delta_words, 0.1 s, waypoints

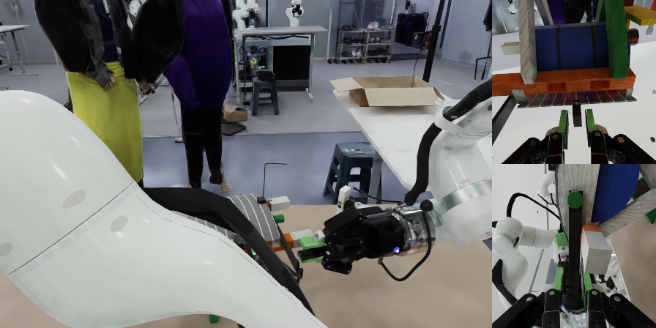R 94 394 484, -96 -2 -27, -5 100 7, 25. L -14 375 469, -26 -25 93, -96 -1 -27, 23. Camera 567, -1 44 90, 100 2 0

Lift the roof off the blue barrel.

R right 0 tipaway 0 close 1 L left 3 up 4 away 10 tipnear 1 close 1
